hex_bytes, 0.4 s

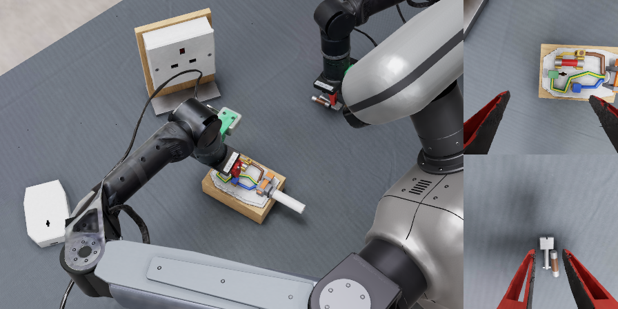R 243 1094 765, 16 98 -13, -61 -1 -79, 31. L -35 1019 552, 11 97 22, 86 2 -51, 98. Camera 1132, 0 87 49, 100 0 0

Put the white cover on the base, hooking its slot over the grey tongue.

800800800800800800B3169147E89184B7745D9004
